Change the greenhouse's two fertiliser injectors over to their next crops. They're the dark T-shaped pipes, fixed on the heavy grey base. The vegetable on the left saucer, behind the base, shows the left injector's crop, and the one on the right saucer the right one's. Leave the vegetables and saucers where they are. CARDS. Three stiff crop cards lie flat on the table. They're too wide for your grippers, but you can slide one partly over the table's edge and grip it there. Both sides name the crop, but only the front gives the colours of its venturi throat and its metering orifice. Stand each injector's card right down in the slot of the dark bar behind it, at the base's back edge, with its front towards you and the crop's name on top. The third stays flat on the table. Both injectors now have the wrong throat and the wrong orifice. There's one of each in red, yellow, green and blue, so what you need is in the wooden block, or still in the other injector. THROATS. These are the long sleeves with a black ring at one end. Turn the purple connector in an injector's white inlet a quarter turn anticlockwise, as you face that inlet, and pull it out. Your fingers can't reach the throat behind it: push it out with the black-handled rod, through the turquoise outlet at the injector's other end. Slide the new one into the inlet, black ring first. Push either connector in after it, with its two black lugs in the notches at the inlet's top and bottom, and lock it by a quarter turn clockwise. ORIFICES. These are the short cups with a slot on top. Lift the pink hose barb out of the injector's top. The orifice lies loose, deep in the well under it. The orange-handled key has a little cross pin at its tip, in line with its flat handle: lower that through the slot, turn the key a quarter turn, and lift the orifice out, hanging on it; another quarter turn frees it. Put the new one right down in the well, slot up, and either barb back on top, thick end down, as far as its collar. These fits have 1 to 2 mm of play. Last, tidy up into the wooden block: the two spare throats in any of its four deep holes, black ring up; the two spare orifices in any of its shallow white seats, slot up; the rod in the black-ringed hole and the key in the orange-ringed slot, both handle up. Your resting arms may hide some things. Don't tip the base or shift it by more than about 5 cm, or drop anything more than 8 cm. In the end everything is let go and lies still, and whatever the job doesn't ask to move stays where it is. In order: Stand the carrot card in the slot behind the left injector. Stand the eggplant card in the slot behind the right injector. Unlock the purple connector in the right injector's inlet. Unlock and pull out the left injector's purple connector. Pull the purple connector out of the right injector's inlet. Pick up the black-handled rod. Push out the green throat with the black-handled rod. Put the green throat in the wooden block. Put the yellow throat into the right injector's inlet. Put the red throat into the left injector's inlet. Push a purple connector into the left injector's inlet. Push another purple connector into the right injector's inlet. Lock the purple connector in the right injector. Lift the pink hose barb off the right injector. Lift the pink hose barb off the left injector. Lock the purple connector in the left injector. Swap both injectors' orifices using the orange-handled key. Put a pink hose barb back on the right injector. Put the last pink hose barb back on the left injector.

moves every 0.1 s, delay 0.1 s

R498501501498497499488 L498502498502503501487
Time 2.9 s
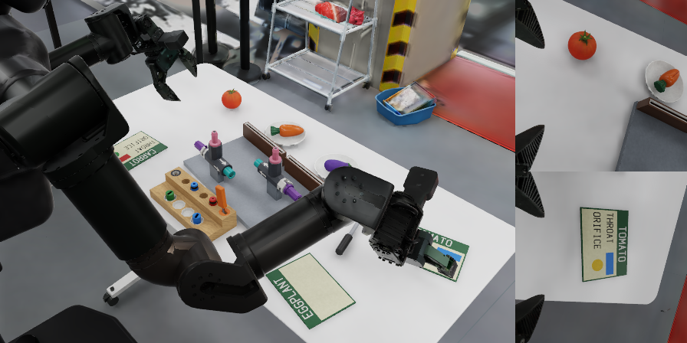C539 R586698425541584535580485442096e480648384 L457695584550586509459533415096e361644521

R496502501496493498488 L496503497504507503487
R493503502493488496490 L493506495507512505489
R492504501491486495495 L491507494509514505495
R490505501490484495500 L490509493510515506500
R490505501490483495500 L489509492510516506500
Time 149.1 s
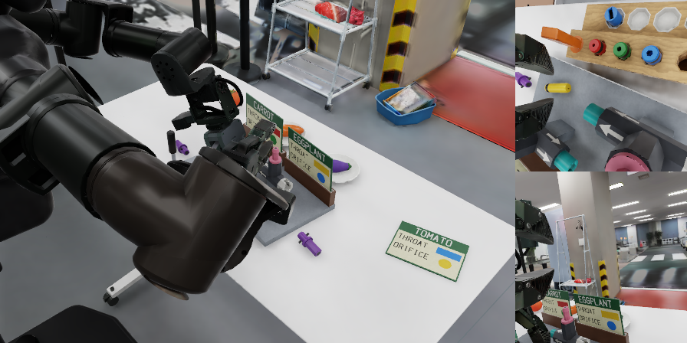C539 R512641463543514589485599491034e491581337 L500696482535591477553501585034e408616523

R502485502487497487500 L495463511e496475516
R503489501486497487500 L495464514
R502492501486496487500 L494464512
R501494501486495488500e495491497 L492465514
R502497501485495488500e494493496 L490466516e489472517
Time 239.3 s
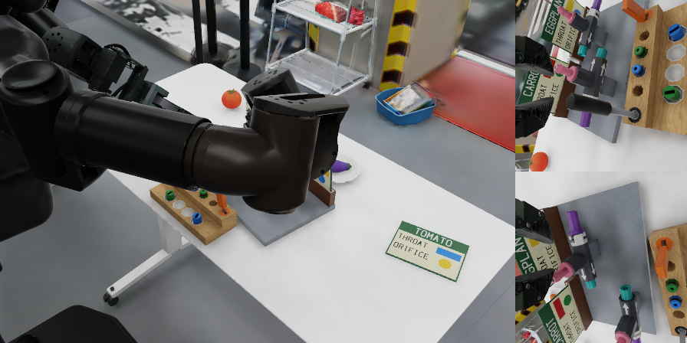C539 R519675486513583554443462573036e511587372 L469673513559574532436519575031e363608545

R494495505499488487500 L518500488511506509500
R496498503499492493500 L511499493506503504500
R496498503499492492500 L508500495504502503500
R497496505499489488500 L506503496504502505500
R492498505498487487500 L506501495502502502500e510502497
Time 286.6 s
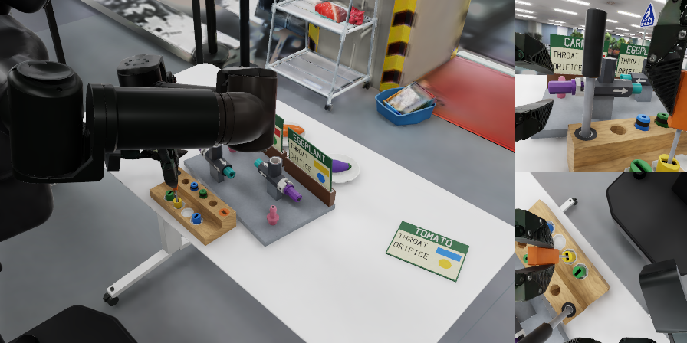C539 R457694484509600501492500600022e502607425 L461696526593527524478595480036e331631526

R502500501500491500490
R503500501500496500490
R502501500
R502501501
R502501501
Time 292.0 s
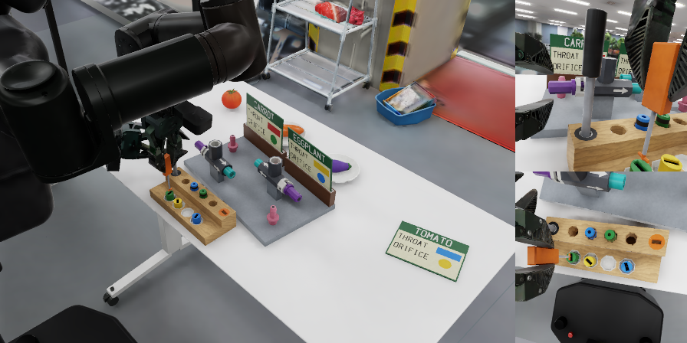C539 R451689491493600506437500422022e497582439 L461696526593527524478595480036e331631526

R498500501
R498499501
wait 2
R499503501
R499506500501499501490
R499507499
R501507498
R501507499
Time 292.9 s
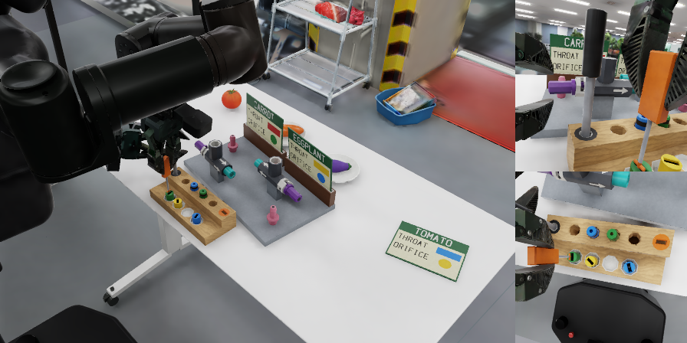C539 R450690491492599507438500421022e497583438 L461696526593527524478595480036e331631526

R501509499
R501512499e501514499
R501511499e501514499
R500500500500500500490
R500500500
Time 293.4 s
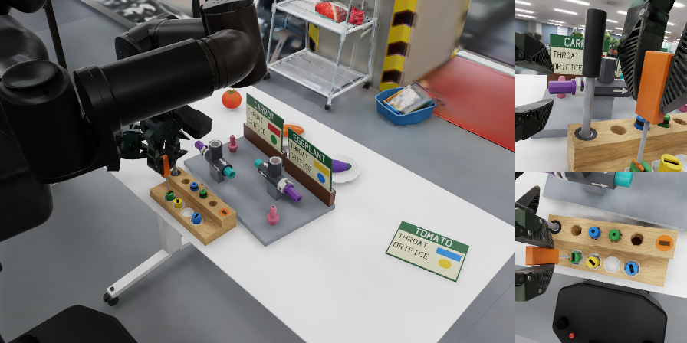C539 R449690492491599507439500421022e497585438 L461696526593527524478595480036e331631526

R502500500
R502499499
R501498500
hold
hold
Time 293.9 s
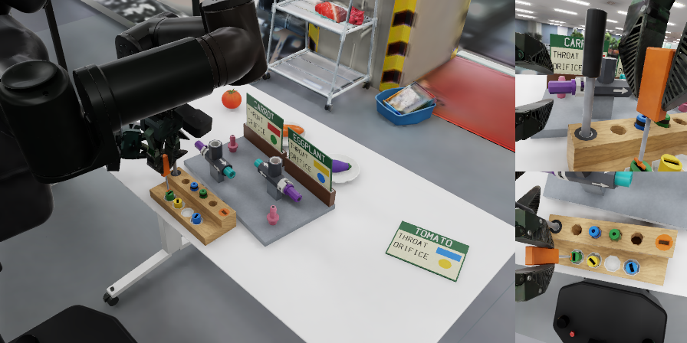C539 R449690491491599507439500421022e497584438 L461696526593527524478595480036e331631526

R504493498500501499490
R506488495499501498490
R505494498501501501490
R502502501503500504490
R502504499
R501502497
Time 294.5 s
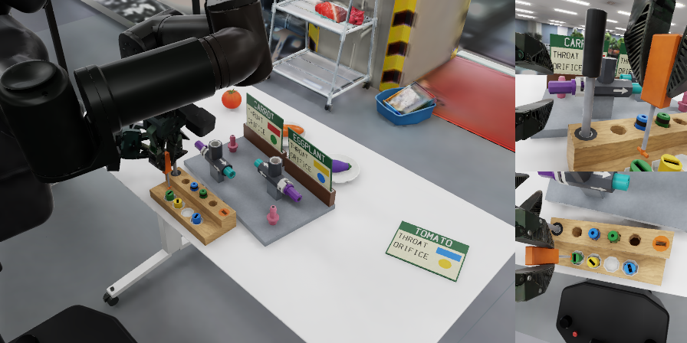C539 R450688491489599509438500421022e499583436 L461696526593527524478595480036e331631526

hold
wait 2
R500504500
R499507501
R499508501
R499506501
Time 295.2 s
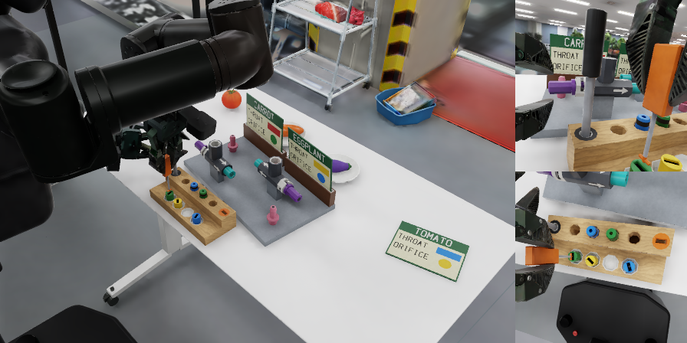C539 R450690490488599509438500421022e499584435 L461696526593527524478595480036e331631526

R500506501
R501506501
R501507500
R501508500e501511499
R501507500e501511498
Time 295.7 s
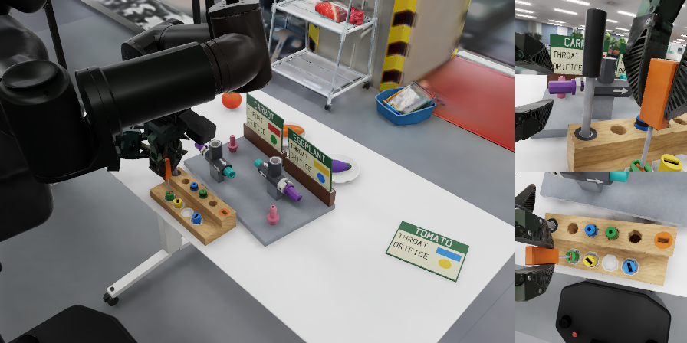C539 R450693491489599509438500421022e499586436 L461696526593527524478595480036e331631526

R499503500
hold
hold
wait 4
R500500500500503500490
R500500500500507500490
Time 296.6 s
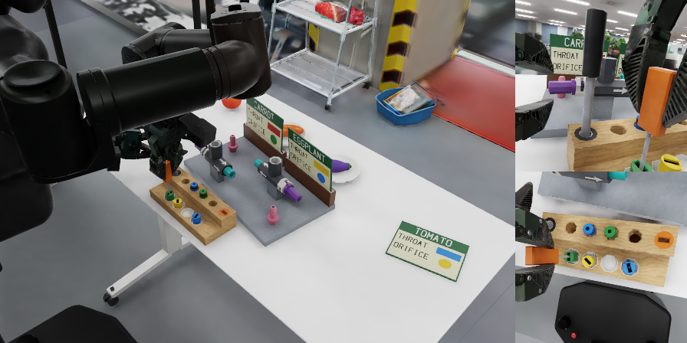C539 R450694491489599509438500422022e499589435 L461696526593527524478595480036e331631526

R500500500500513501490
R500500500500517501490
R500501499499518501490
R499501499499519501490
R500500499500519500490
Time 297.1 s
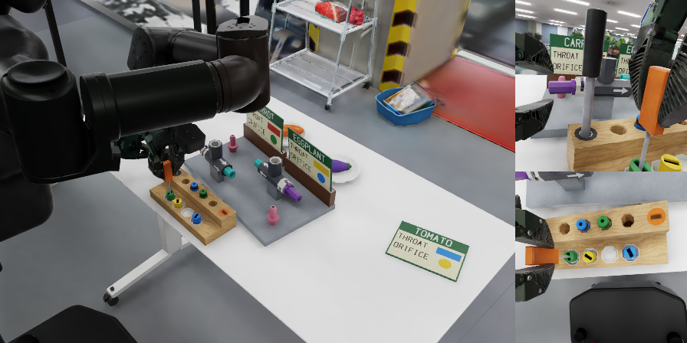C539 R451694491492599511419500441022e500594434 L461696526593527524478595480036e331631526

R500500499500519501490e503501495
R501501499500518501490e504499495
R504501499500518499490
R502501499499519500490
R500502497499519501490
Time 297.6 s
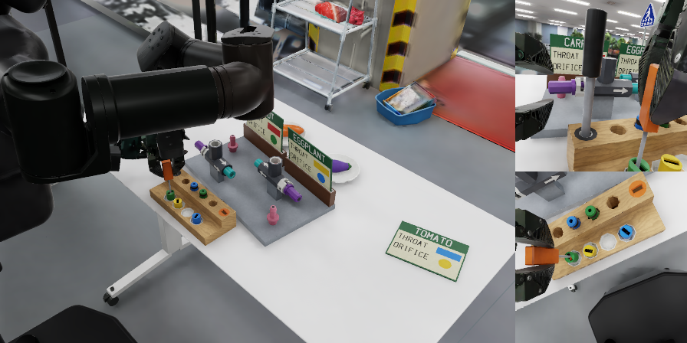C539 R451693492496599515404500472022e501596431 L461696526593527524478595480036e331631526

R500502497500516500490
R500502496499513500490
R499498497499507500490
R500496498500503500490
R500492499
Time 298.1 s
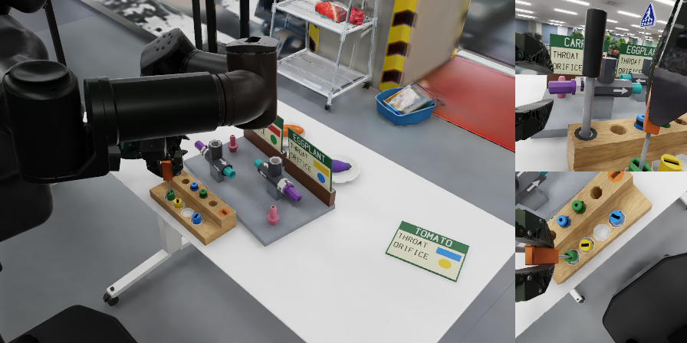C539 R451693491499599514400500495022e502598429 L461696526593527524478595480036e331631526

R501488500
R501491501
R501497501
hold
hold
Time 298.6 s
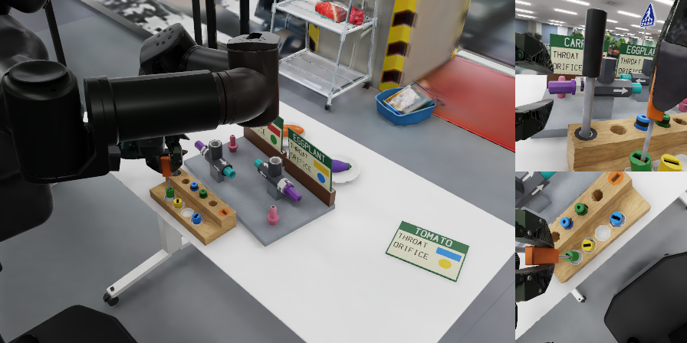C539 R451690491499599515400500495022e503596428 L461696526593527524478595480036e331631526

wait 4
R501490500500502500490
R501481501500503500490
R505475505501509500490
R507473507501515500490
R509471507500517500490
R509470507500518500490
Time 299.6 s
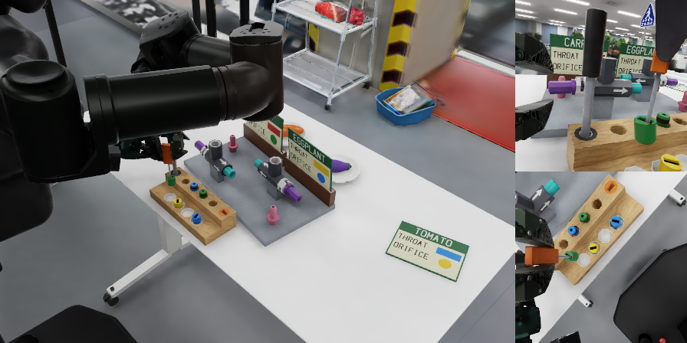C539 R454678492502599514401500515022e505591426 L461696526593527524478595480036e331631526

R509470508501519500490
R509471508501519501490
R511473509501518501490e502483496
R513475510501519500490e501483497
R516478510500519499490
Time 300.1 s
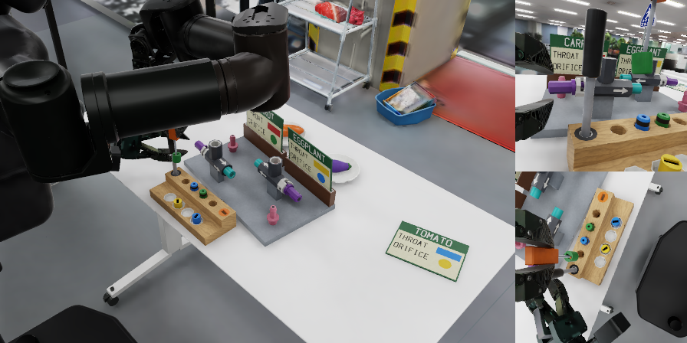C539 R458665496506599513411499545022e506586423 L461696526593527524478595480036e331631526

R515482511500518500490
R518485515501519500490
R520488516501519500490
R521493517500519500490
R523497519500519500490
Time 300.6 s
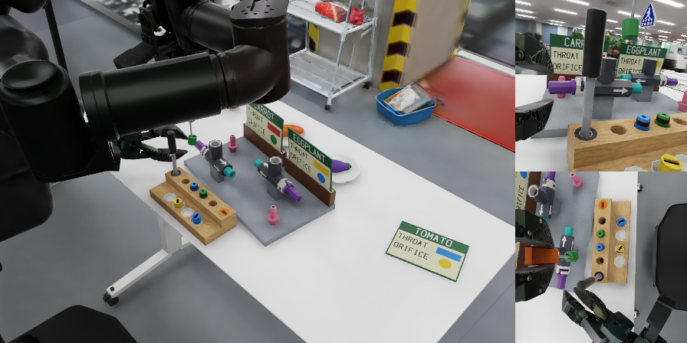C539 R469658503511599510434500576022e506582424 L461696526593527524478595480036e331631526

R522500519500518500490
R519501516500516500490e495495509
R513501511500511501490e496494507
R511504509500510500490
R509507507500510500490
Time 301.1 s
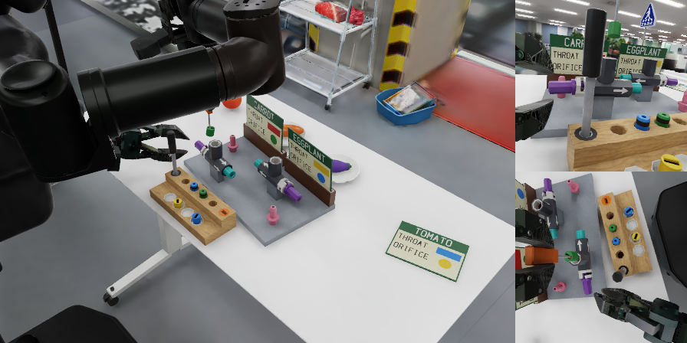C539 R477658510513599507455500589022e504581427 L461696526593527524478595480036e331631526

R506508505500508500490
R503509503500505500490
R500509501
R499509500
R500509501
